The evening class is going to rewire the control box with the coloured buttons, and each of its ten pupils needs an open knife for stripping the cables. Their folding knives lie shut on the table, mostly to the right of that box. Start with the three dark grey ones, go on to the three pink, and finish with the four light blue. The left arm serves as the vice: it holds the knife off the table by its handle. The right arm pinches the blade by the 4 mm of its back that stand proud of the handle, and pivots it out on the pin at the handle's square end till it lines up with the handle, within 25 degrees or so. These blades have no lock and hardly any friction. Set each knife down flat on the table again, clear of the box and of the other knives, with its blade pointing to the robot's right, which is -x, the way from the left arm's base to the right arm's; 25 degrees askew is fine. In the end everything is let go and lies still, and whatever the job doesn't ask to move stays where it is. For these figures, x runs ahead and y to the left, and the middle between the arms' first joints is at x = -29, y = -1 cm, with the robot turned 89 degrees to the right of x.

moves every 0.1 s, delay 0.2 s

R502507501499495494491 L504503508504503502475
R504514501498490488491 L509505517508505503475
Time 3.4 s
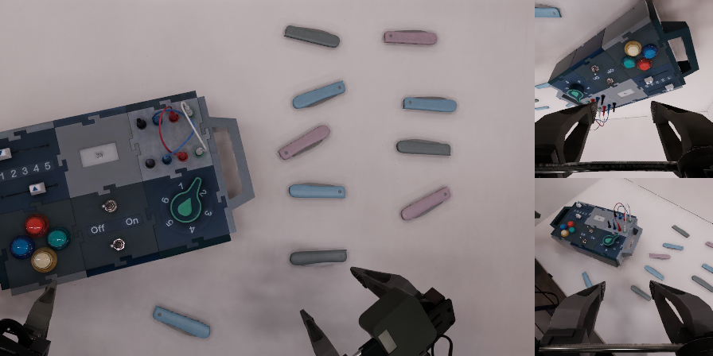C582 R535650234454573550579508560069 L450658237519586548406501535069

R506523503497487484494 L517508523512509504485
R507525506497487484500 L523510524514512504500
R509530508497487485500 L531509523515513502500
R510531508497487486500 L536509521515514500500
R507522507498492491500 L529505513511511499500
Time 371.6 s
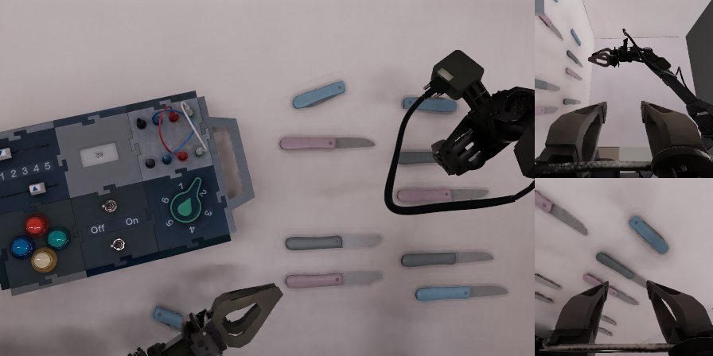C582 R594697286498600497581503558059 L521664232584499554499400500044

R497496539504514499500
R496496535504514499500
R497497536504518499500
R497495529504534499500
R496491520504547499500
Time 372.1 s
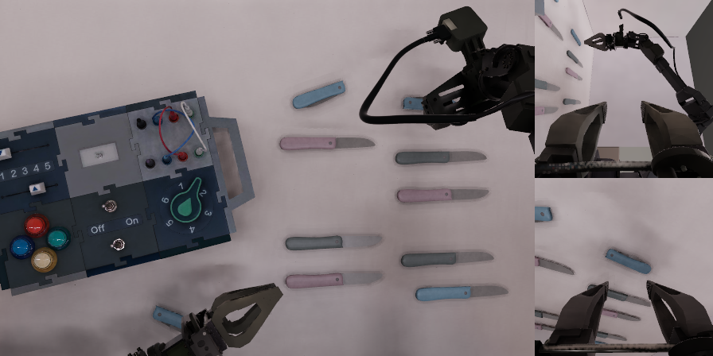C582 R594701299498600497594503534059 L521664232584499554499400500044

R497487515504554498500
R497486514504556498500
R497486513504556498500
R497485514505555498500
R497486513504555498500
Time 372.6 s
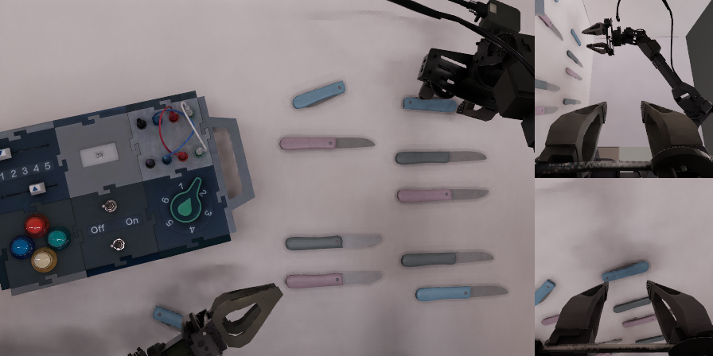C582 R595703301499600497590500457059 L521664232584499554499400500044

R497485513504555498500
R497486512504556497500
R498486512504556497500
R497495513504534498500
R499502513504513498500
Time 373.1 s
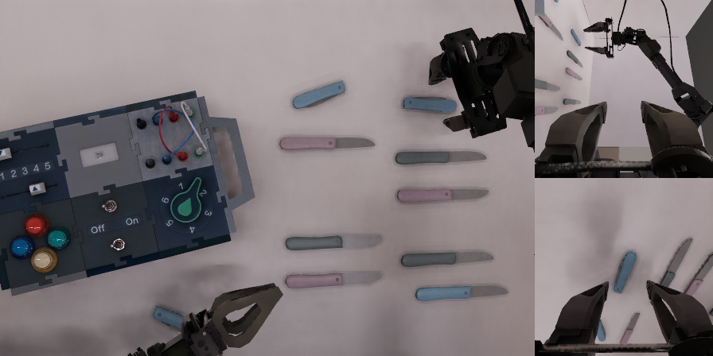C582 R594702299499600497520497402059 L521664232584499554499400500044

R499504513504501499500
R498500515505500499500
R498498514505499499500
R499497513505499498500
R500496513505499498500
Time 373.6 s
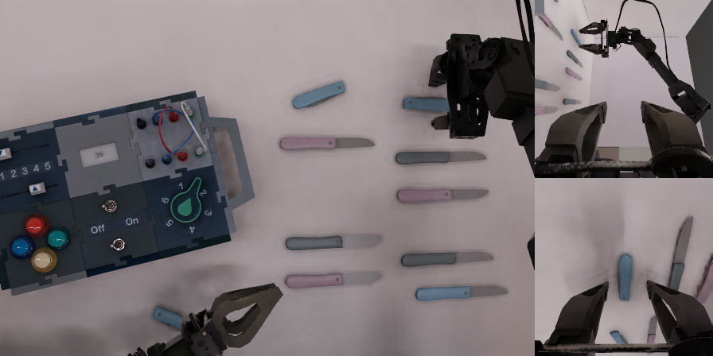C582 R594708299499600497499497400059 L521664232584499554499400500044

R499495512504499498500
R499496512504499499500
R498496511503499499500
R499495512504499499500
R499495510503499499500
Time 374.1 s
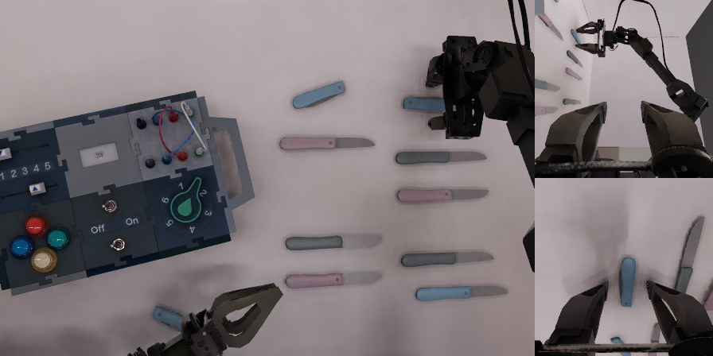C582 R594711300500600498499498400059 L521664232584499554499400500044

R498494510503499499500
R498495509503500499500
R499494509503500499500
R498494509503499499500
R498494509
R498494510503499499500
R498494509503499499500
R498494509
R496494509
R495494509
R493494509
R492494509
R492495509502499499460
R492494509502499499460
R493494507502499499460
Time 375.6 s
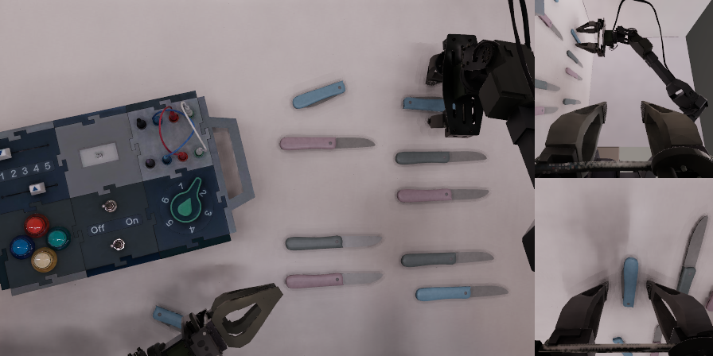C582 R594711301500600499499499400054 L521664232584499554499400500044

R495494506501499499472
R496494505501499499479
R496494506502499499479
R496494506502499499479
R495482505
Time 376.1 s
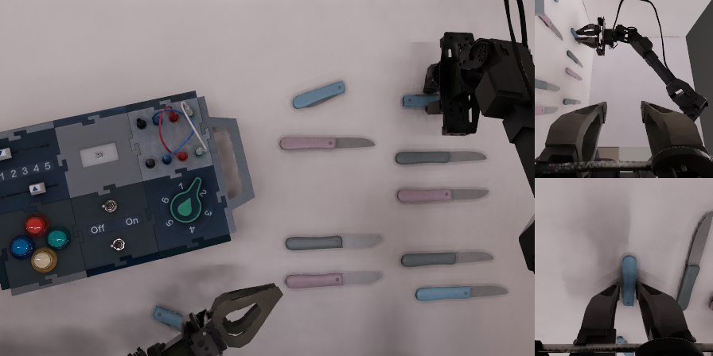C582 R593711301500600500499500400023 L521664232584499554499400500044

R494472503
R490456499502491499490
R486441498504482499490
R478433493505477499490
R473431487506476499490
R467436479506476499490
R465441475505475499490
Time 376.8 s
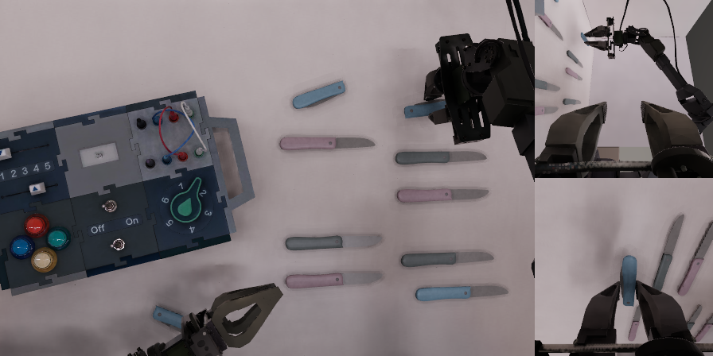C582 R588698295500600497519497402023 L521664232584499554499400500044

R467450476505478499490
R470458478505481499490
R474463480505483500490
R473466480505483500490
R472468479505483500490
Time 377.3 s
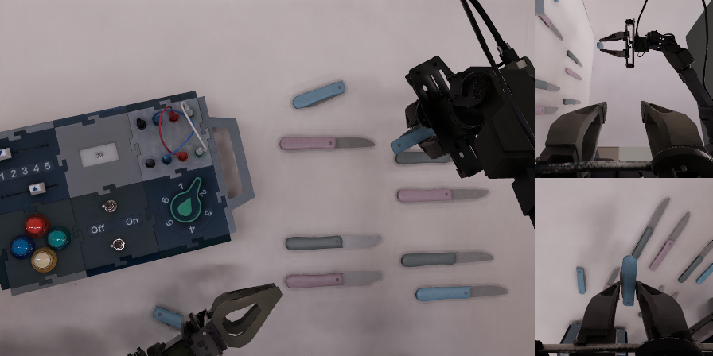C582 R576682282500600498549498413023 L521664232584499554499400500044

R470470478504483500490
R470472477504483500490
R471474477504483500490
R471476477504483500490
R470477476504483500490
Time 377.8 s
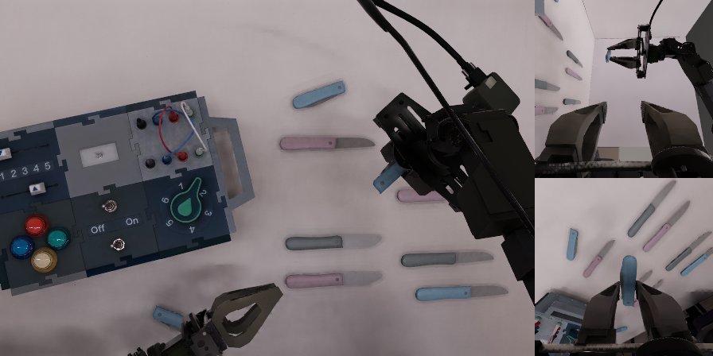C582 R566674270500600498569499427023 L521664232584499554499400500044

R470479475504483500490
R470480475504483500490
R470482475504483500490
R469483474504482500490
R471485476503483500490
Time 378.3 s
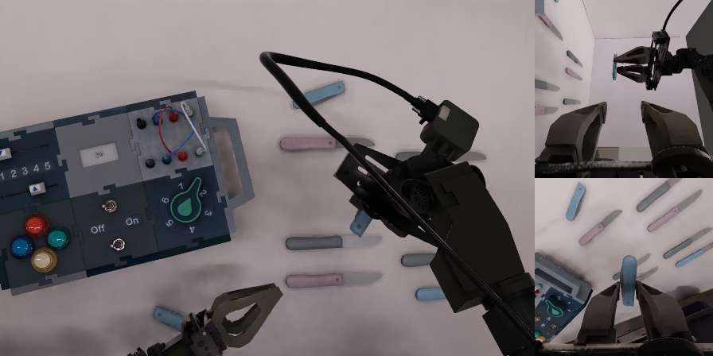C582 R554669257500600499584499446023 L521664232584499554499400500044

R474487479503483500490
R478489483503485500490
R482490486503486501490
R484491489503488501490
R489492495503492501490
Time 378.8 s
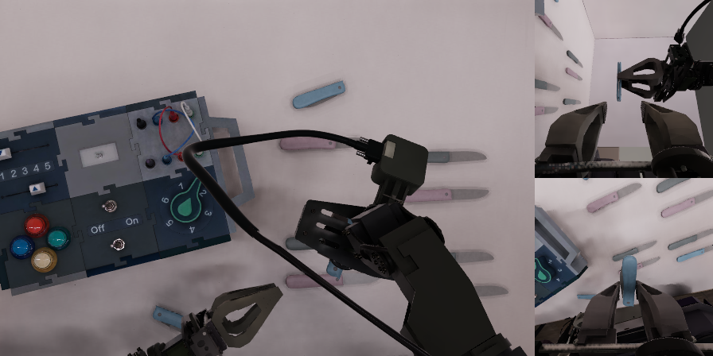C582 R544666246500600499595499467023 L521664232584499554499400500044

R490493497503493501490
R491493497503492501490
R490493497503491501490
R490492497503491501490
R490493497503492501490
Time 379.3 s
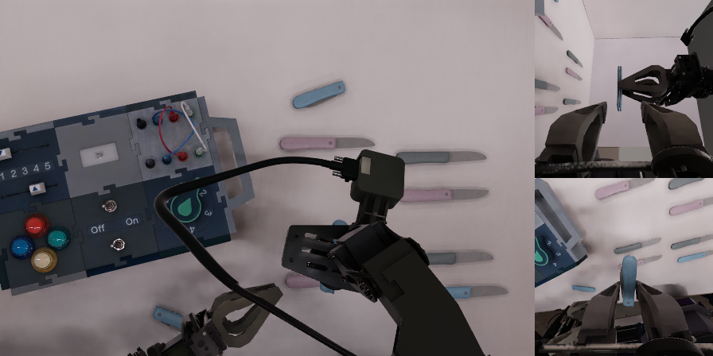C582 R541666242500600499598499479023 L521664232584499554499400500044

R491493497503492501490
R492493498503494501490
R494493501502474501490
R495493503502455501490
R496493503502444501490
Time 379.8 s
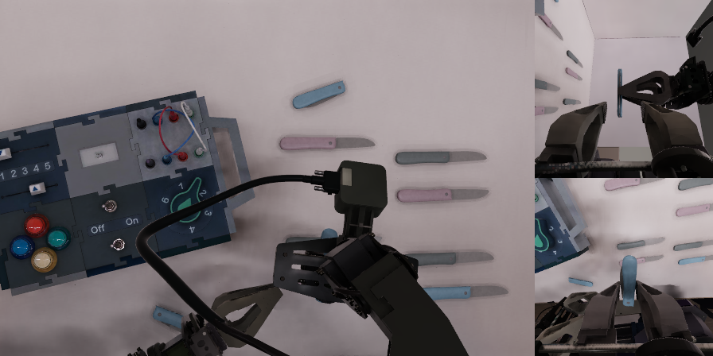C582 R538665240500600499600500493023 L521664232584499554499400500044

R496493504502443501490
R495493504502442502490
R495493504502442502490
R495493504502443502490
R495493504502443502490
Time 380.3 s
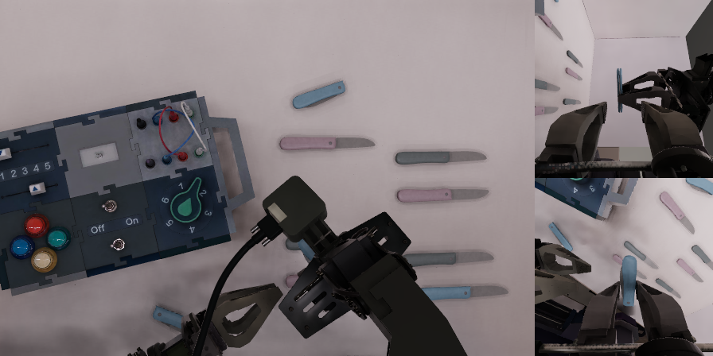C582 R537665240501600498570501572023 L521664232584499554499400500044

R495493504502443502490
R495493504502442502490
R495493505502442502490
R495493504502442502490
R495493504502464502490
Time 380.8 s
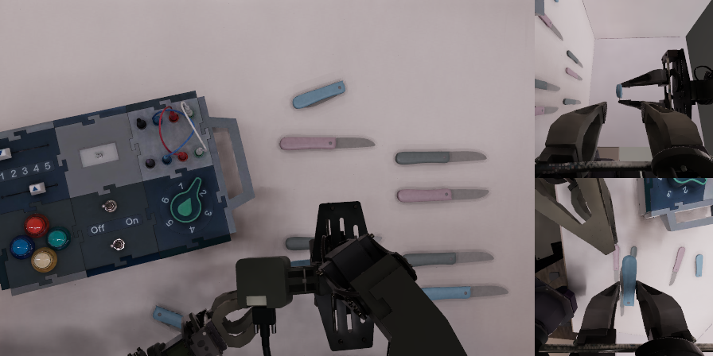C582 R535665239501600497485503599023 L521664232584499554499400500044

R495493505503486502490
R495493504503497502490
R495493504503499501490
R495493503
R496493503
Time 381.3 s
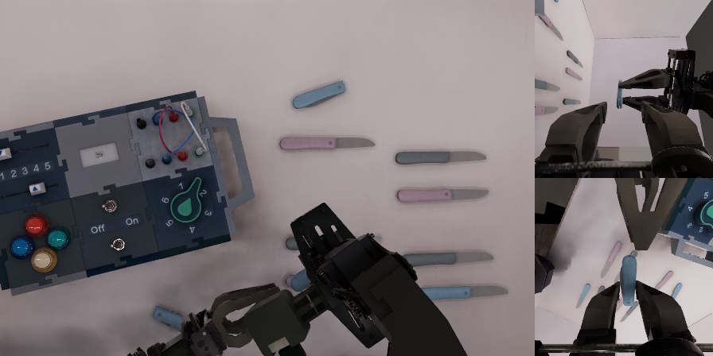C582 R535665239501600498448503585023 L521664232584499554499400500044

R495493503
R495494503
R495494503
R495494503
R495493503
R495494503
R495494503
R495493503
R495493503
R495494503
R495493504
R495493503
R495494503
R495494503
R495493503
R495494503
R495493503
R495494503
R495493503
R493493507504499503490 L504500503
R490493512506499504490 L508501504
R491494511505499504490 L516501509
R493494507504499503490 L523500513
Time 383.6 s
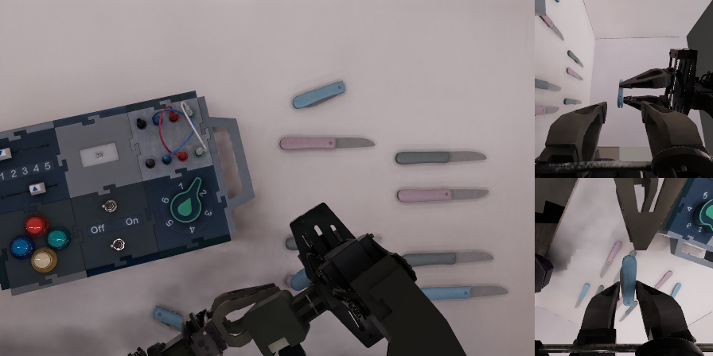C582 R535665239501600499447501585023 L522664232584500554499400501044

R494493505503500502490 L523499513
R495494504 L520499512
R495493504 L514497508501500499487
R495493504 L509497505501500499487
R495493504 L506497504501499499462
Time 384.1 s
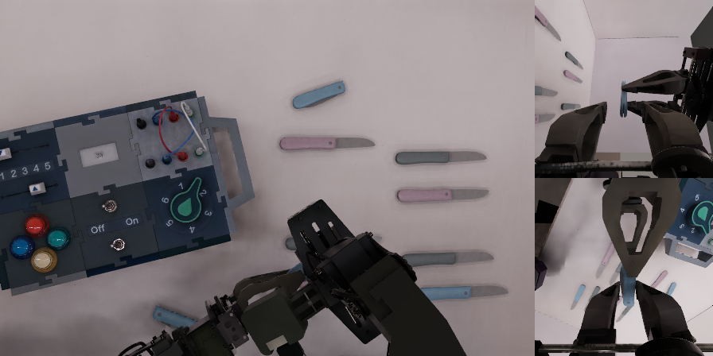C582 R534665241499600501447498585023 L529665237584500554500400501041

R496493504 L504498502500499499468
R496494504 L503497502500500500482
R495494504 L503497500501500499493
R495493504 L503497501501500499493
R495493503 L503497500501500499493
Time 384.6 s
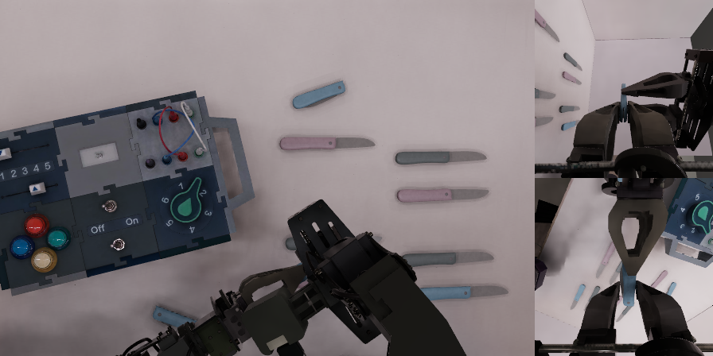C582 R534665241499600501447499585023 L530665238583500555499400501008

R495494503502500502519 L502497501
R495493504502499502519 L503497500
R495494503502500502515 L503497500
R495494504 L503497501
R495494503 L503497500
R495493503 L503497500
R495493504 L503497500
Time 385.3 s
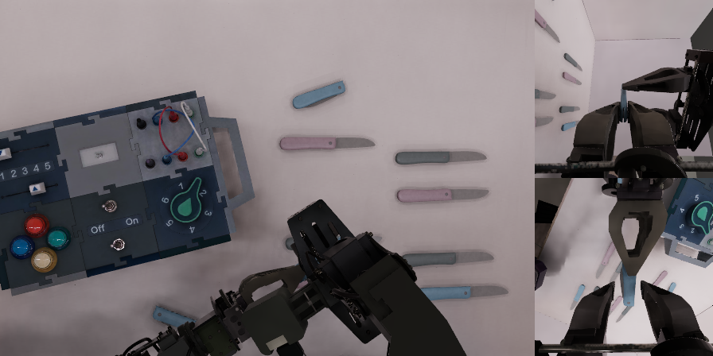C582 R534665241499600501447498585040 L530666238583500555499400501008

R496487503503499502500 L503495500481500488493
R496481503504499503500 L503496500461500477493
R496475503505500503500 L503496500454500472493
R496474503505500503500 L503495500458500475493
R496476504505500503500 L503494499467500479493
R496477504505500504500 L503494499466500479493
R496479504505500504500 L503494499466500478493
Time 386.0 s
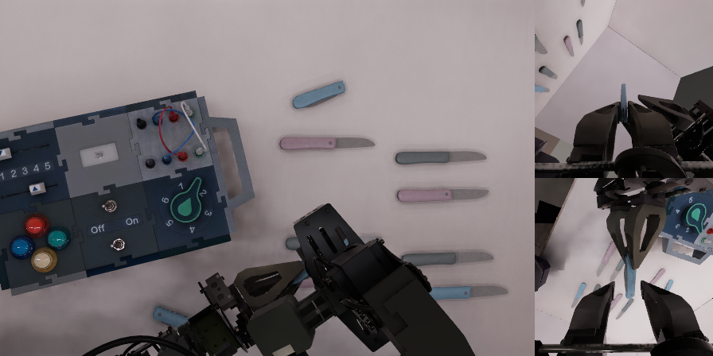C582 R534660240497600503447496585040 L530666238583502555467422553008

R496481504504500504500 L504494499469500479493
R495488505503499502469 L504494500463500476493
R495494506501500501468 L504495498455501472493
R496495506501500501480 L504495498470501481493
R495496506 L504495499489501492493
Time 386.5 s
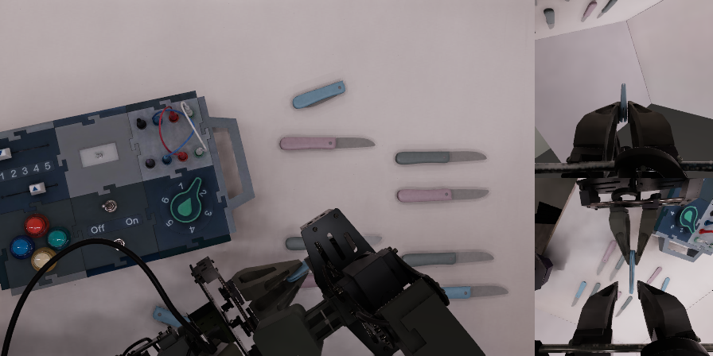C582 R535657239496600505447493584020 L530666238584503555447479582008

R495497506501500501500 L504495499
R495497506 L503496499
R496496506 L503495499
R496493506 L503495499
R496494506 L504494500
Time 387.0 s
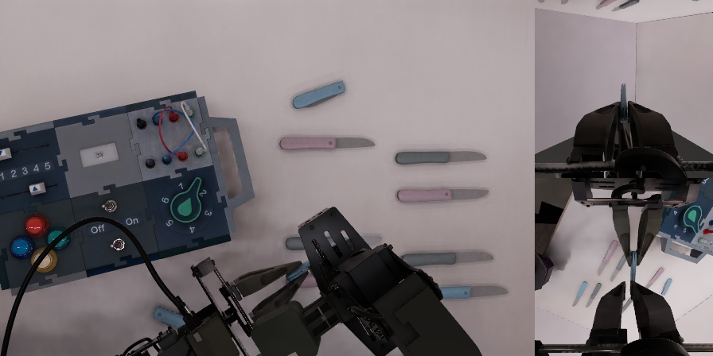C582 R535658239497600503447496584007 L530666238584503554446501584008

R496493506 L503495500
R496493506 L503495499
R495493506 L503495499
R496493506 L503495499
R496493506 L503494500
R496493506 L503495499
R495493506 L503495499
R496493506 L503495500
R496493506 L503495499
R496493506 L503495499
R495493506 L503495499
R496493507502500502500 L503494500
R497495504 L503495499
R497495504 L503495499
R496496504 L503495499
R497496503 L503495499
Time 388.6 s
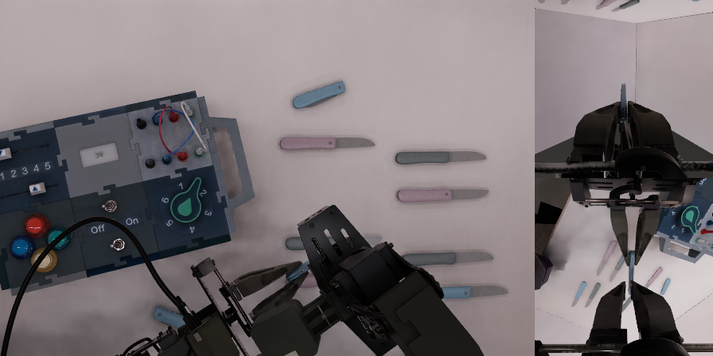C582 R534658240496600504447495584007 L530666238584503554446501584008

R497496504 L503495499
R497496503 L503495499
R497496503 L503494500
R497496504 L503495500
R497496503 L503496499
R497496504 L503496499
R497496504 L503495499
R497496503 L502497500
R497496503 L502497499
R497496503 L501497499
R494498507503500502500 L502496499
R492500510504500502500 L501497499
R492500509503500502500 L502497498
R494503505500499500500 L502497499
R496504503 L502497499
R496502503500500500500 L501497499
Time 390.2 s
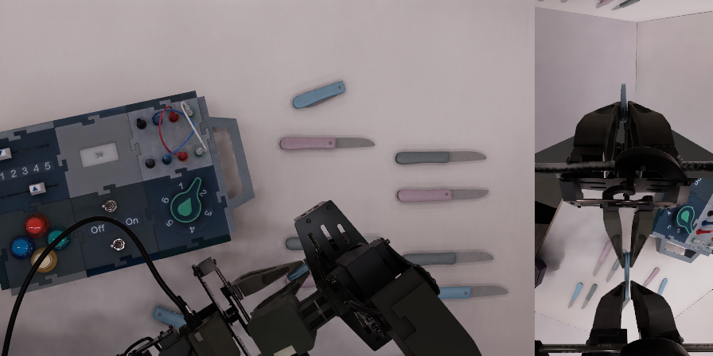C582 R533659241495600505447493584007 L530666238584502554446501584008

R496503503499500500500 L502496499
R497504502 L502497499
R497504502499500499500 L501497499
R497504503 L501497499
R497502502500500500494 L502497500
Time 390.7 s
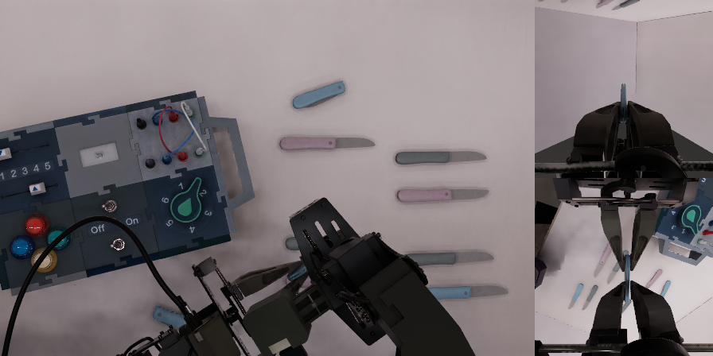C582 R533661241497600503446496584007 L530665238584502554446501584008

R497500502500500500494 L501496499
R496499502 L501496499
R497499502 L502496498
R497498502 L502496498
R497499502 L502494499
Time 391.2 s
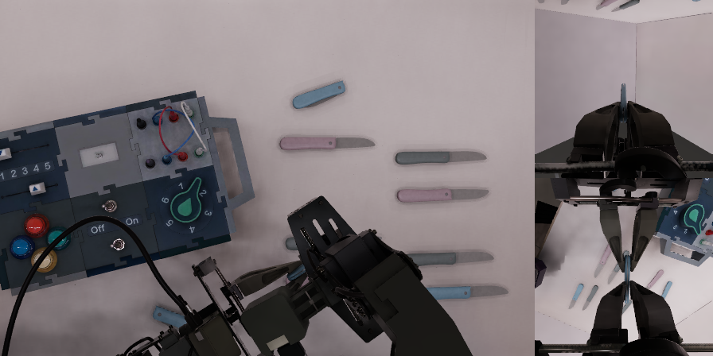C582 R533662242497600502446497584006 L530666238584503554446501584008

R497499502 L502495498
R497499501 L502495499
R497499502 L501495499
R497498502 L502495498
R497499501 L501495499
R497499502 L502495499
R497499501 L501495499
R497499502 L502495499
R497498502 L502496498
R497499501 L501495499
R497499502 L501495499
R497499502 L502495498
R497499501 L501495499
R497499501 L501495499
R497499502 L501495499
R497499501 L502495499
R497498502 L502495498
R497499501 L502495499
R497498502 L502495498
R497499501 L501495499
R497499502 L501495499
R497499501 L501495499
R497499501 L502494499
R497499502 L502495498
R497498501 L502495499
R497497502 L501495499
R497495502501500501496 L501495499
R496494502 L501495499
R496493502503500502496 L502494499
R497492502503500502496 L501495499
R497491502503500502496 L502495499
R497491502503500502500 L502496498
R497492502503500502500 L502496498
R497493502 L501497499
R500500500500500500500 L502498498
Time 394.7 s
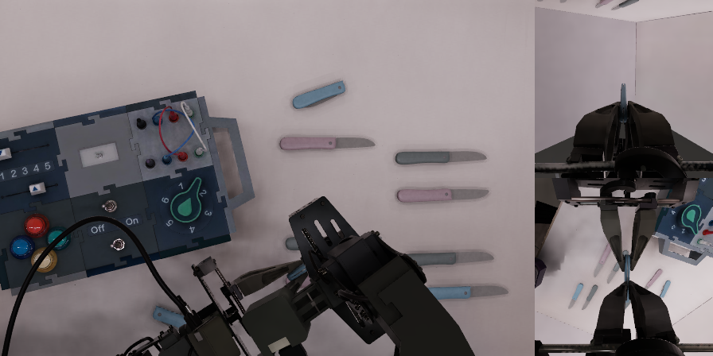C582 R533661242497600503446496584001 L530665238584502554446501584008

L502498498
L502497498
L502498498
R501498501501500500508 L501498499
R500496501 L501498499
R502491502503501501500 L501498499
R504487503504500502500 L501498499
R506484505505500503500 L502498498
R509483507506501503500 L501500498
R510485508505501503500
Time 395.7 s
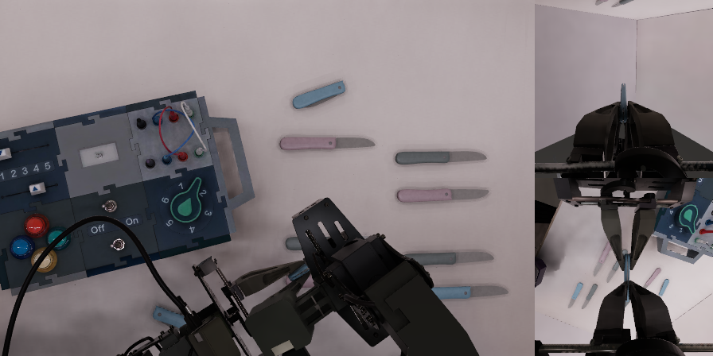C582 R533659242496600505446493584002 L531664238584501554446501584008

R509487508505501502500 L500501498
R508491506504501501500 L500501498
R505495504 L501501498
R503496504 L501501498
R503496503 L500501498
